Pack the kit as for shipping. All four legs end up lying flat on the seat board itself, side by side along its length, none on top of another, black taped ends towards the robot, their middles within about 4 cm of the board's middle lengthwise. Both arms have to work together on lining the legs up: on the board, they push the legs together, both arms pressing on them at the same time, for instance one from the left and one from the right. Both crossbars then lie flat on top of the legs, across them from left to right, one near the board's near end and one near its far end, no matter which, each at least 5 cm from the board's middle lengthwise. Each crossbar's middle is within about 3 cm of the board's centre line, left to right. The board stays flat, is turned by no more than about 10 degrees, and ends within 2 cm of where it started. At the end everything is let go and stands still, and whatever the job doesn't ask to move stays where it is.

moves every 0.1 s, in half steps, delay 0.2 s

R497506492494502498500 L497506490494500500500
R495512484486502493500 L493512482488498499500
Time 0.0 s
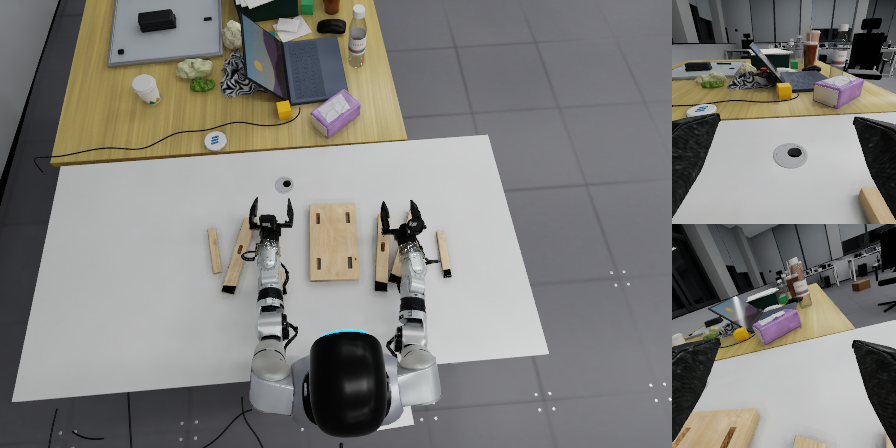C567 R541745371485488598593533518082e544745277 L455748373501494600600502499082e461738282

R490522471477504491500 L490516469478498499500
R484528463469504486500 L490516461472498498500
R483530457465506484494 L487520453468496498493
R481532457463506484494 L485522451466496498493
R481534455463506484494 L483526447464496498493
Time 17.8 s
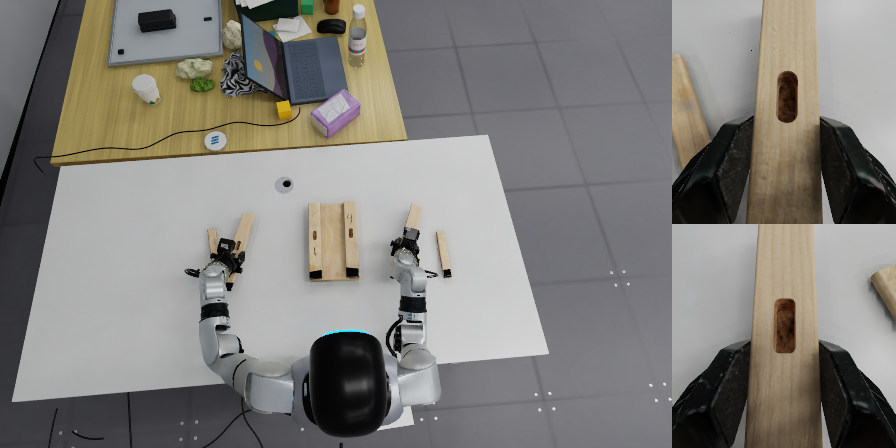C567 R550774353524571566594499467035e543744280 L428774345514571569598500480035e436729272

hold
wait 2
R490502503500494500490 L522500505500496500490
R478502505500490500490 L542502509500492500490
R466504506500484498490 L567502512500490498490
R459506507500480498490 L575504513498488500490
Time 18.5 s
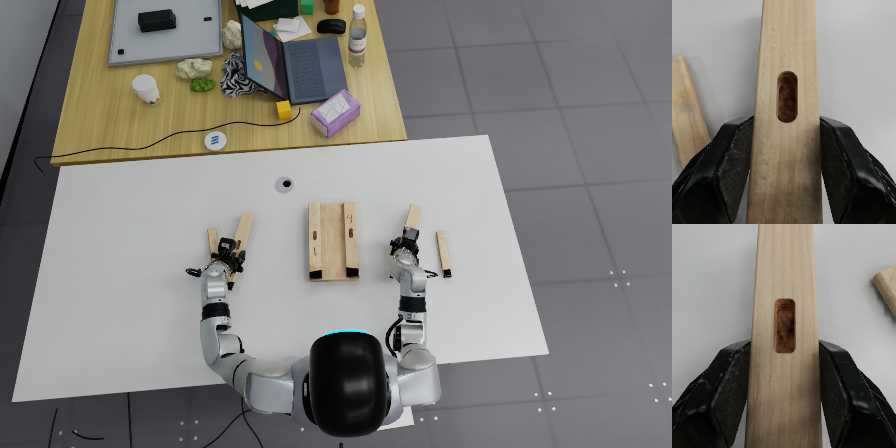C567 R549774354523571567595500468035e543743280 L431774346512570570598501483035e437731273

R459506507498480498490 L571504512498488500490
R459506507498480498490 L569504510498486500490
R457508507498480498490 L573500515500486500490
R458508505498480498490 L575500515500486500490
R459508507498480498490 L573500515500486502490
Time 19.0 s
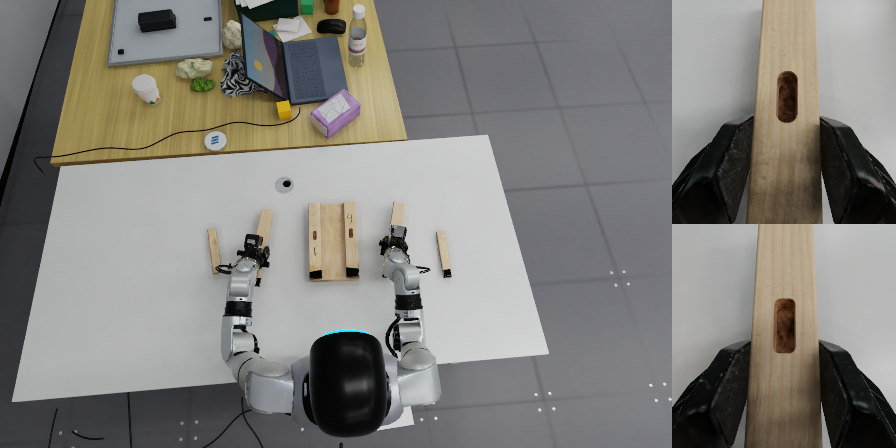C567 R538775356510571570599501485035e543743281 L449775350504571570600500494035e447737275

R457508507498480498490 L575502515500486502490
R466508506498484498490 L559500514500490502490
R464506506500486498490 L558502510500492502490
R456506505500484498490 L556504507500492504490
R454506503500490498490 L566504506
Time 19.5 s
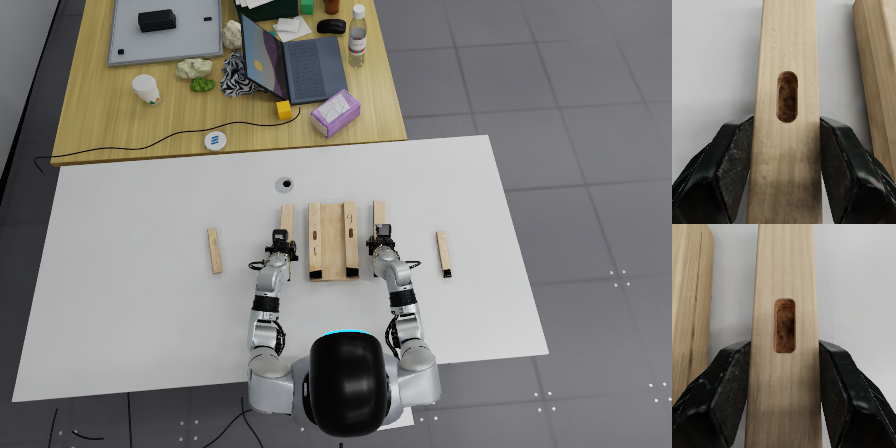C567 R529776357502571570600501497035e541742283 L462775353498571571600500503035e458740279

R456506499 L558500506
R464504498 L558498504
R468502500 L560498502
R474502500 L556498501502504504490
R490502499e490498501 L536498502502504504490e516498505
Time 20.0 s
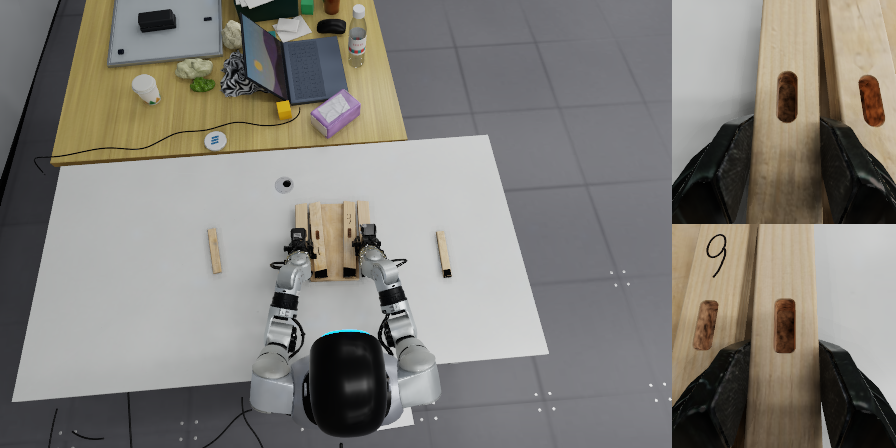C567 R519776357497571570600501502035e537741284 L475776353497571570600499506035e466740281

R490502499 L534498502500504504490
R490500499 L534498500
R494502500e494498502 L526498498e508498500
R494502500 L524498498502506500490
R496502500 L522504497502508498508
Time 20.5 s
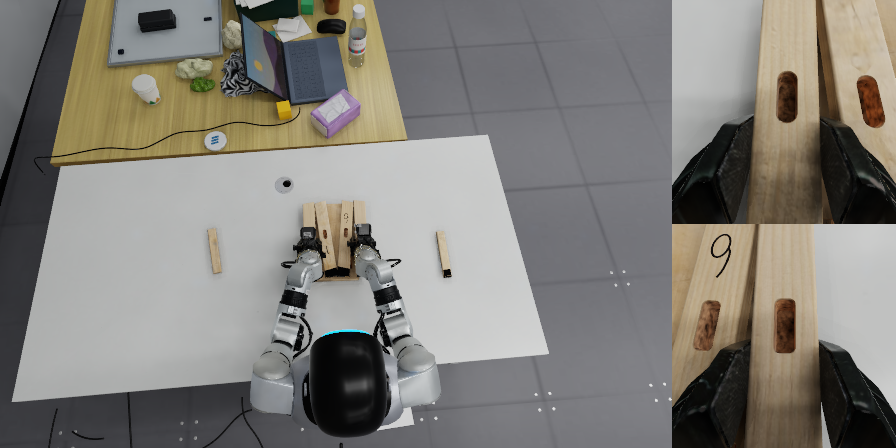C567 R517777358499571570600500501035e535741285 L479776354494571570600502507035e469739282

L514508499502506500500
L512508499500506500514
L510504497
L510496497499506486496
L514490497502506470490
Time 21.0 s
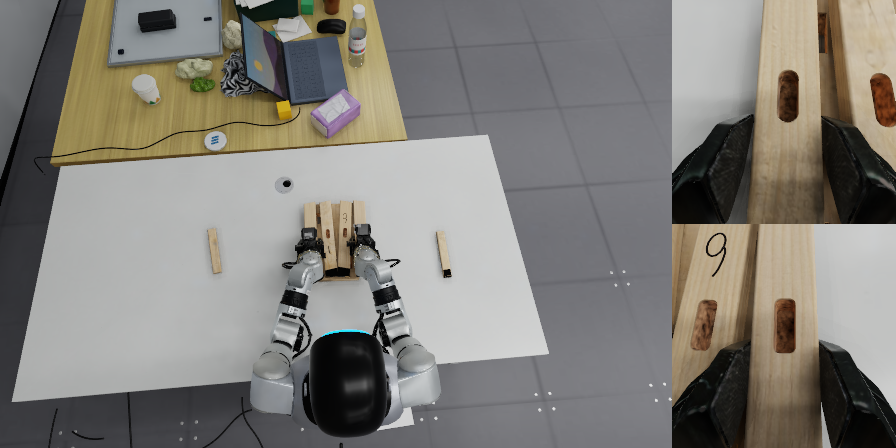C567 R517777358500571570600500501035e535741285 L479777354494571571600501507047e468740281

R498500500 L516486497503506456500
R496500500 L516484497503506452500
R488500499 L518484497501506452500
R482500499 L518488497501506452500
R480500499 L518494497502504468500
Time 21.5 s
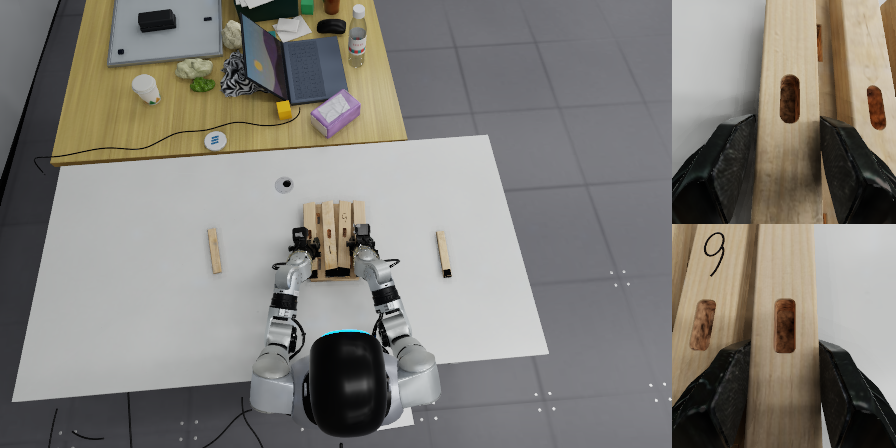C567 R516777358500571570600499501035e534740285 L479775354515568572596473505038e465741280

R480502499 L514498495501504484500
R484502499 L516500495500504494500
R486502499 L516500495
R496506500500500500508 L514500495
R502512500 L516500495
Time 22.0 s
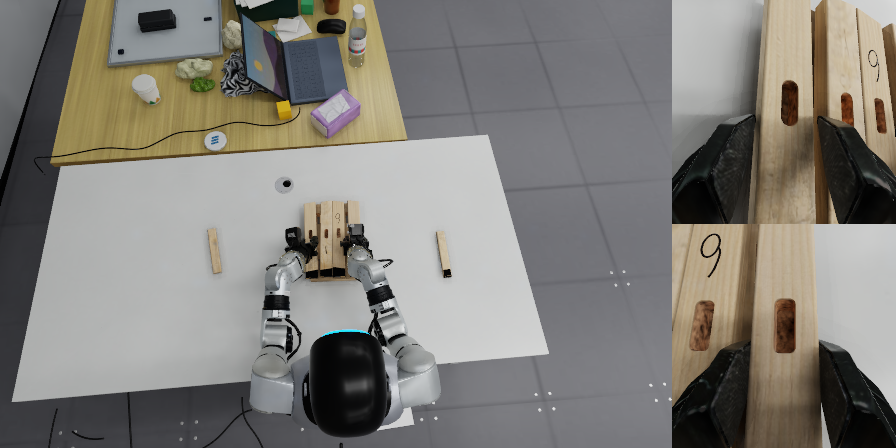C567 R512777358500571570600499500035e532740285 L479774354523565572592461505038e463741279

R506510498500498500514 L514500497
R508508497 L510500497
R504502494497498514496 L506500498
R500496494498498528490 L506500498
R498496494498498526495 L504500500
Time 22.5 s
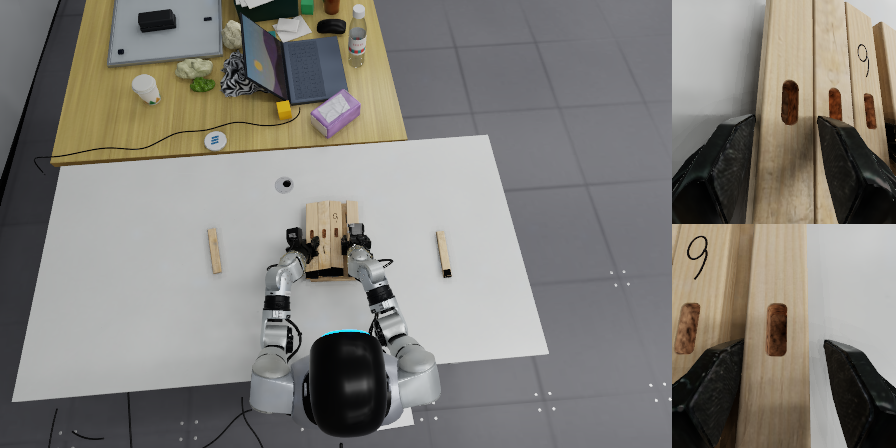C567 R512777358498570571600501502043e533740285 L480774354525565572592460504038e463741279

R502494496498500530500
R500492496498500538500
R502492496497500546500
R502492496497500548500
R500496496496500532500
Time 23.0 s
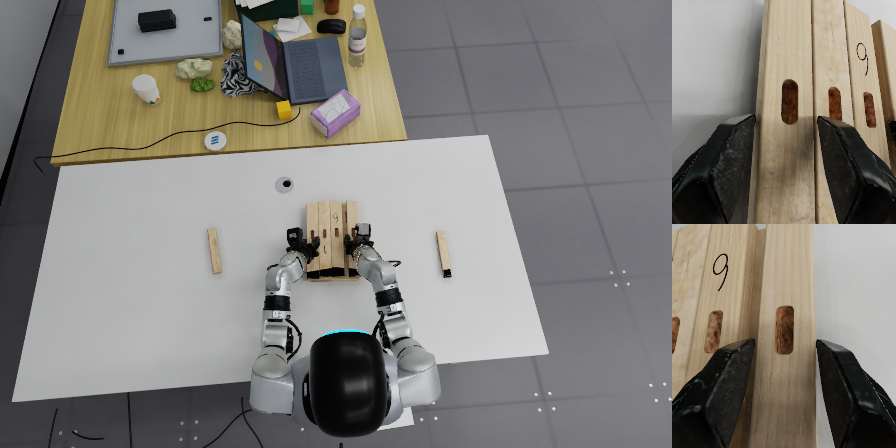C567 R511775358480567571596527502038e536742283 L481774354525565572592460504038e463741279

R500500496497500516500
R502504496498500506500
R502504496
R502506496
R502506496
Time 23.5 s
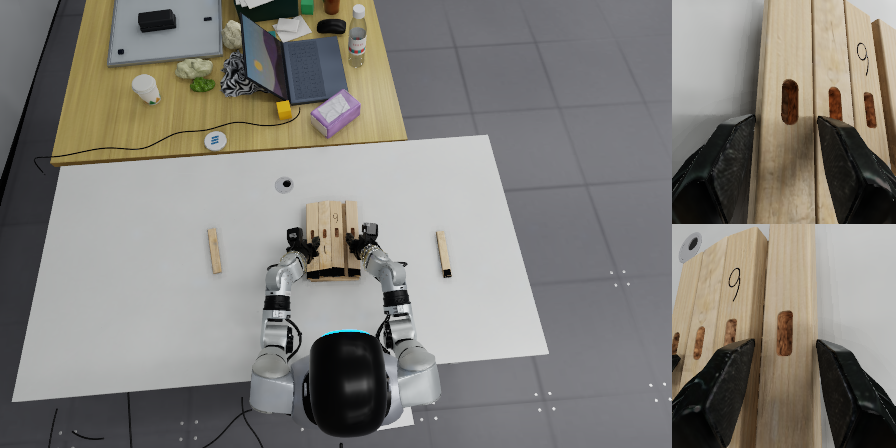C567 R511773358471564571592539502038e538742283 L481774354525565572592460504038e463741279

R502506496
R502504496
hold
hold
hold
